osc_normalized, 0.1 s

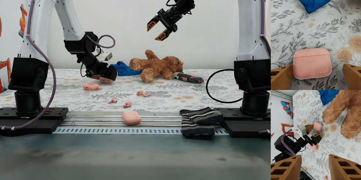R 401 -51 221, 34 69 -64, 0 -68 -74, 39. L 444 161 21, 66 -35 -67, -45 -89 2, 75. Camera -617 -5 263, 96 3 -27, 3 -100 0

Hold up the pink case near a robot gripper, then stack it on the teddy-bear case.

[0.000, 0.000, 0.000, 0.000, 0.000, 0.000, 0.16, -0.079, 0.024, 0.009, -0.009, -0.016, -0.007, -0.64]
